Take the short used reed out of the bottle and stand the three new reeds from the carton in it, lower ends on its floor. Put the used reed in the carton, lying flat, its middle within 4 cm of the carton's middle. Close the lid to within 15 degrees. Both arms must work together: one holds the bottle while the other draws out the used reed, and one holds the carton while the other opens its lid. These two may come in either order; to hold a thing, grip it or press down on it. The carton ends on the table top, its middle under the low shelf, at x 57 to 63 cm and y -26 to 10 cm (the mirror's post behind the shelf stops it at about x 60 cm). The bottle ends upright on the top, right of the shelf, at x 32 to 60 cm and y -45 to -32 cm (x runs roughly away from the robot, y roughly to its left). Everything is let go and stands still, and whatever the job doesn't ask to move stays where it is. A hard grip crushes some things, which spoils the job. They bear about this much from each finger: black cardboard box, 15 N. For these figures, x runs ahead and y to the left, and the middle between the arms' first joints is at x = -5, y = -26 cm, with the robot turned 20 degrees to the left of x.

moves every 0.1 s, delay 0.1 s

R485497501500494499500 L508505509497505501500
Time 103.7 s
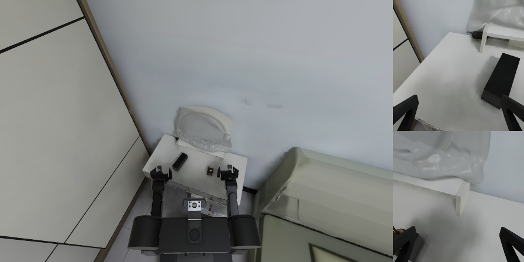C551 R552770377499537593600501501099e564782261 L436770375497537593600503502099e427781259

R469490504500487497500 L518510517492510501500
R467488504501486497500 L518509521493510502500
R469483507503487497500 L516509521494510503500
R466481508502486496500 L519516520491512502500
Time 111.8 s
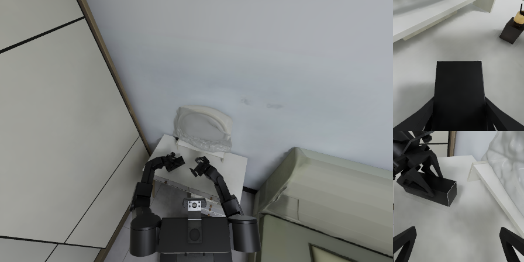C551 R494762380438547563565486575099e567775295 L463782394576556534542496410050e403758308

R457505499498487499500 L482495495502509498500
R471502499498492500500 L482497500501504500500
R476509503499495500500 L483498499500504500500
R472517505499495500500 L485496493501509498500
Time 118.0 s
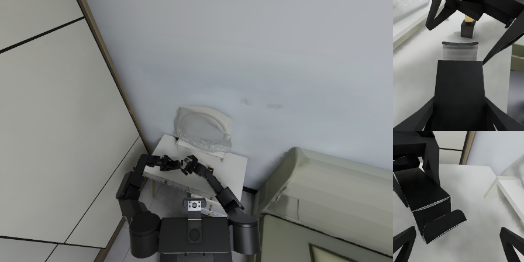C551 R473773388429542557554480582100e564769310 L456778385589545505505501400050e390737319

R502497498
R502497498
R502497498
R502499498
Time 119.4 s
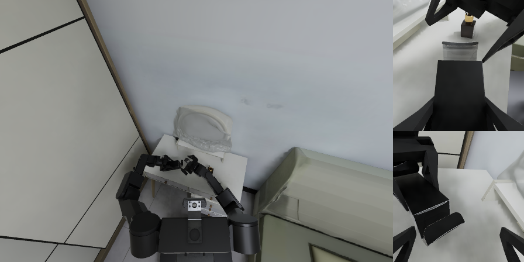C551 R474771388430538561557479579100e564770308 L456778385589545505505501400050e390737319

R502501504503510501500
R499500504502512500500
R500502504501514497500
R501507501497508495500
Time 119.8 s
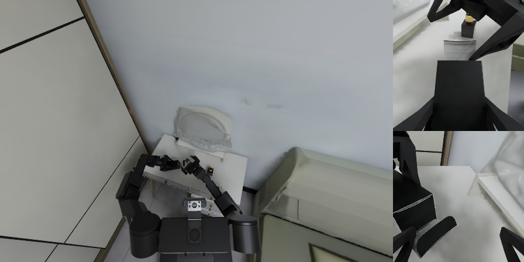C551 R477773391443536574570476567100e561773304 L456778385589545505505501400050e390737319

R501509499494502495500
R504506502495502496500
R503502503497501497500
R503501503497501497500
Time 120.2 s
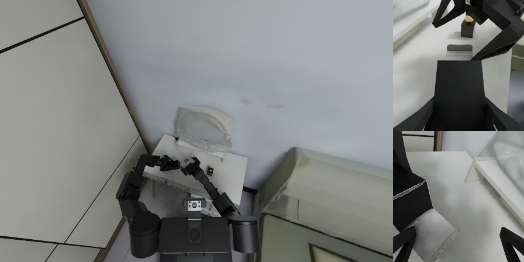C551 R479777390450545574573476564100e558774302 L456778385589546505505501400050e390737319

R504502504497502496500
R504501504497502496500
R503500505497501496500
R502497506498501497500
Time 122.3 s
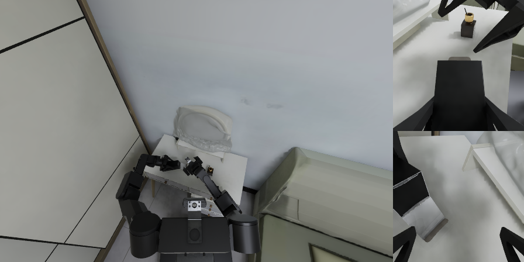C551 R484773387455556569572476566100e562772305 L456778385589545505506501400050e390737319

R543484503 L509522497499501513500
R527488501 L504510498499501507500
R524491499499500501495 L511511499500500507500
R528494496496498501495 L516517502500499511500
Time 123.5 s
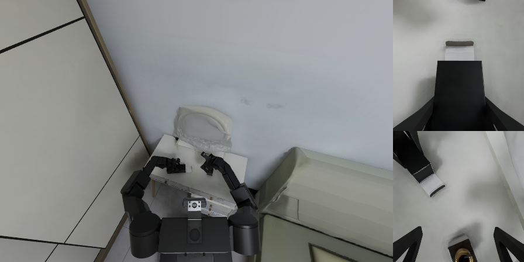C551 R513771384451579538557496582084e586760311 L466795386571570506509500400050e397737324

R526510502484495495495e524468519 L502502499499500501536
R525510502484494495495e525464521 L503501499499500500523
R528512501484493492495 L503501500500500500505
R520511500485495495495 L504486500
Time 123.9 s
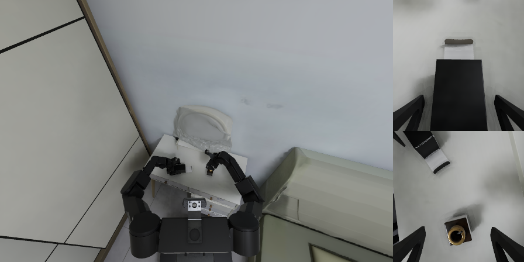C551 R522773384454588513549513586076e593749319 L466795386570571506509499400084e397737324

R515511499488496496495e509475515 L504471499
R514509499489496497495e511472515 L502460500
R516505502494498495495 L496470503503501500500
R507503502497501499495 L501481501505493499500
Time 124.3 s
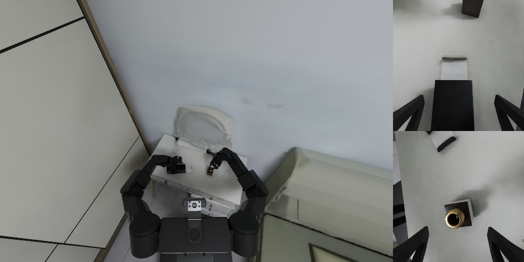C551 R528776384458591496543524587069e596739324 L470786385571570504508497400085e396737324

R499503498499500500495e507486504 L514488495504485497500
R499503498499500500495e509482506 L528492480504486494500
R505500499500499498495 L533497478505486494500
R501497500500500500495 L535493480506486493500
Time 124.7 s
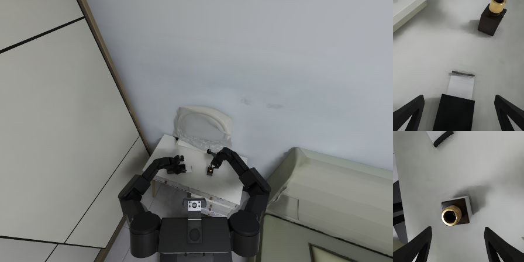C551 R529778383459591494543525586062e598735326 L475783386571567521528501404085e393740319

R498499499500500501495e506484505 L538490482506486492500
R497501498500499501495e508478507 L544490481506487491500
R505501499500499497495 L544491480505486491500
R501498500500501500495 L541492481504485492500e535541472
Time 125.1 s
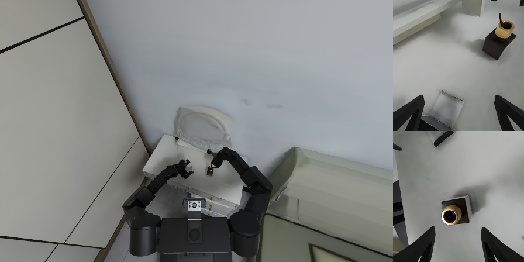C551 R529777384460591494543525586053e600731328 L489783381566559547554506416085e400756307

R497499499500500502495e505482506 L540491482504485491500e541539472
R497499499500499501495e506478507 L541491483504484490500
R505500501501499497495 L538493484504484491500
R500500500500501501495 L539495483504485491500
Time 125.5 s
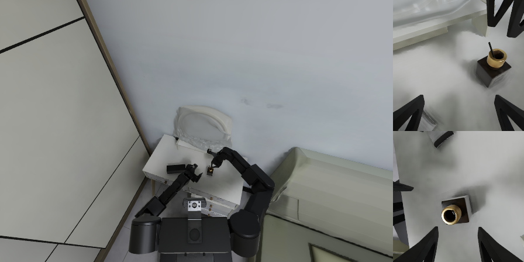C551 R529777384459591494543525587046e601726329 L503782378556548567574507434085e416770298

R499502499500501501495 L540498481503485492500
R500502498500500501495e503484505 L537504481502486492500
R501502498499500500495e503482506 L532510484502486492500
R504499501500500497495 L516515490499492497500
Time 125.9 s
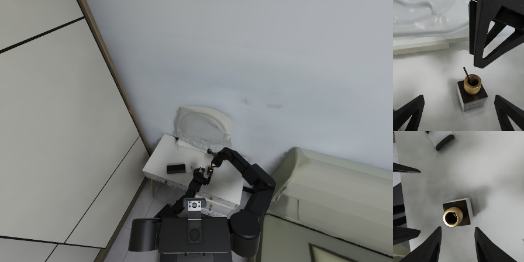C551 R529777383458591494543526586038e601724330 L517778373543535583589502454085e436779289

R498497502501500501495 L508523492499499499500
R497498501501500502495 L498522499504499499500
R498499501 L495528498502499500500
Re501487505 L496528496499499500500
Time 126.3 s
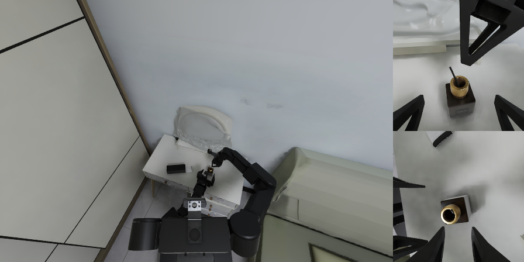C551 R529777384459591494544525586031e602722330 L522782372541527587590500457085e442781284

Re501486505 L495522497500499500500
R504500500 L495517499e494499501
R501502499 L495517498499499501500e493499502
R499503499 L496514498501501501500
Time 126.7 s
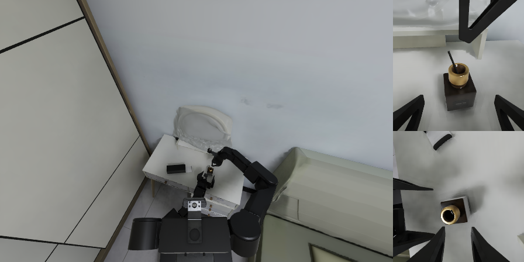C551 R529776384458591495544525587031e602719331 L523788371541525588591499458085e443781283

R500503499 L493515500501500501500
R500503498 L491516500501499502500
L492514500
Re500494503 L492509500
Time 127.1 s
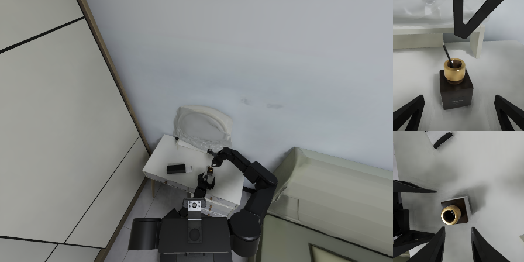C551 R529777384458591495544525586031e602719331 L523791371542522588590499457085e442781283

Re500494503 L493507500
R502497502 L493506500
R500497502 L493506500
R499498501 L493506500
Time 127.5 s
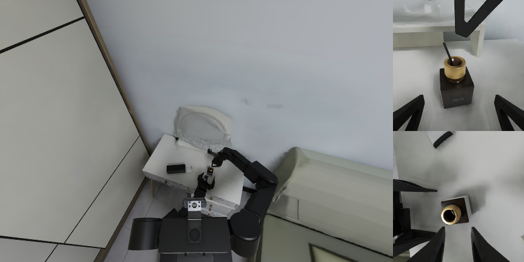C551 R529777383458591494544525586031e602718332 L523791371542522588590499457085e442781283

L493505500
R500498501 L495504500
L498502500
hold
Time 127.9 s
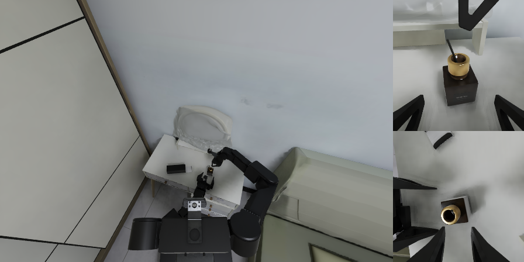C551 R529776384458591495544525586031e602717332 L522792371541522588590501457085e442781283

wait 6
R493504499499498502500 L503503508500497500500
R486508497498497505500 L507506517500493500500
R486515498498499503492 L513505522500492500500
R486522498498500501492 L519497525501492498500
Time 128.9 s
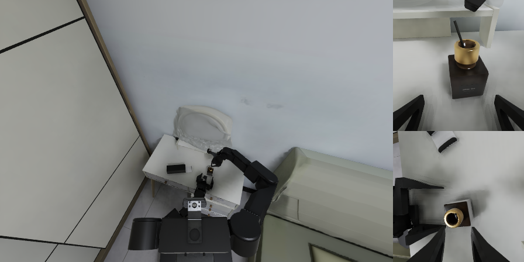C551 R527776384455589494541527587029e602718332 L521798373535525590593501463085e444781283

R490522496 L513493522502495499490
R494522494 L507496514501499500490e506495519
R497516496498500499494 L503495508501500500475e498496515
R497512497498500499494 L506491506503502501481
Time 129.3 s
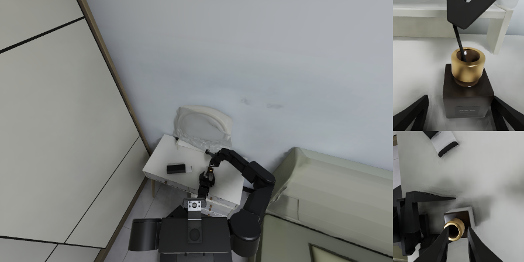C551 R524779384454589494540527587022e600719333 L524798378529526592596499471074e452780287

R497511497 L502495504502501500491
R497511497 L501496503
R497511497 L500495503
R497511497 L500495503
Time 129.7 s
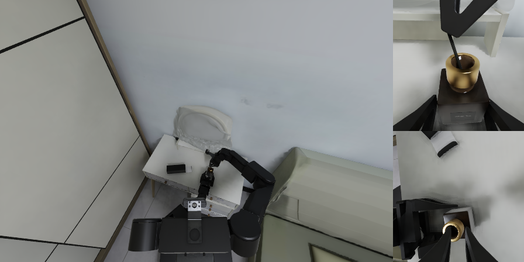C551 R524780384454589494541527587016e599720333 L525797379530525592595499469054e451779289

R498509496499500499484 L501495503502500500482
R500505498500500500484 L501495503501500500482
L502497501500501500491
L501497502501500500491
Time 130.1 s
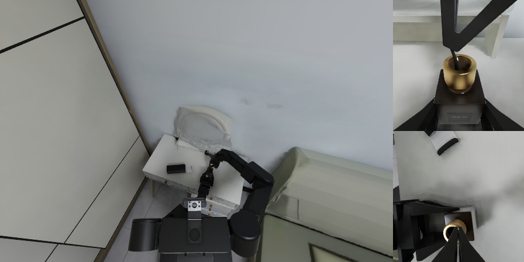C551 R523782383454589493540528587001e598721334 L525797380530524592595499469046e451779289

L501497501501500500491
L501498501
R501494499507500503499 L501498501
R501486498515500506499 L501498501
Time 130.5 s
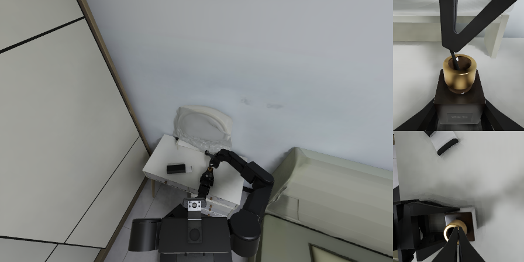C551 R523782383454589495540526588001e599721333 L525797380530524592595500469046e451779290

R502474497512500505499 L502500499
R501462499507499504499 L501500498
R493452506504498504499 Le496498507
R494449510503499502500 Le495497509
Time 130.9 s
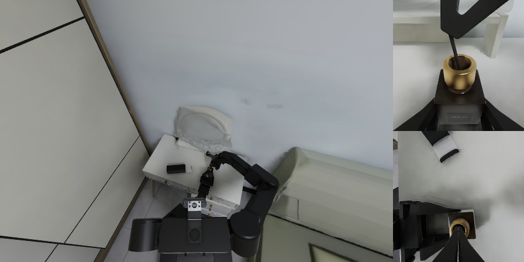C551 R523777382450586504540519590001e604720329 L525797380530524592595500469046e451779290

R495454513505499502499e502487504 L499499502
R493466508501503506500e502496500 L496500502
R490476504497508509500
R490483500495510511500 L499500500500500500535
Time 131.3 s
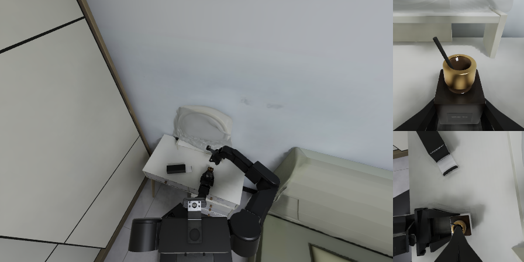C551 R522764386446584507543521588000e605718330 L525797380531524592595500468046e450778292

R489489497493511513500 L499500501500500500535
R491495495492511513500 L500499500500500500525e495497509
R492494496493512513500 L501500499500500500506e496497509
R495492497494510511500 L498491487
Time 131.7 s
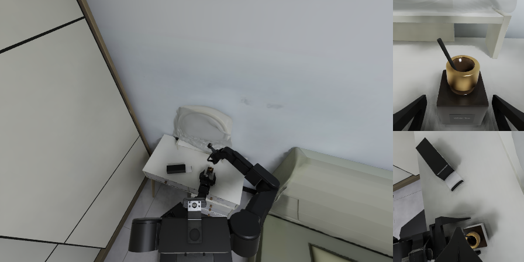C551 R518763386434575508553538576000e605721328 L525797380530524592595500469079e449778293

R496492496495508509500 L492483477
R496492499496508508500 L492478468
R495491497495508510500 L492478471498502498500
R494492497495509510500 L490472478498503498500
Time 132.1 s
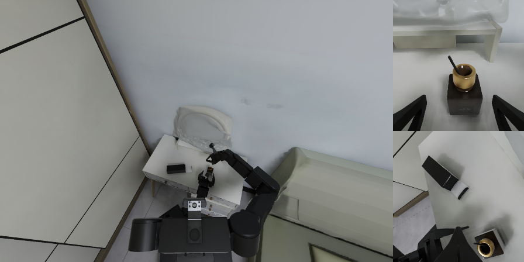C551 R515762386427567512558551564000e606726325 L522789374530524592595502469079e444779291

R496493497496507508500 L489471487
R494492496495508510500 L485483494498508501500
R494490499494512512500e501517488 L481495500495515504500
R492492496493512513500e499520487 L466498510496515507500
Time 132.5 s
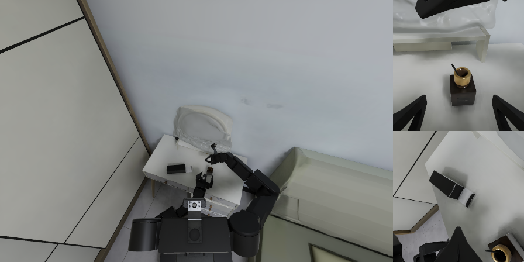C551 R514762386422560517559562552000e606729322 L519781368536526589592501462079e437779290

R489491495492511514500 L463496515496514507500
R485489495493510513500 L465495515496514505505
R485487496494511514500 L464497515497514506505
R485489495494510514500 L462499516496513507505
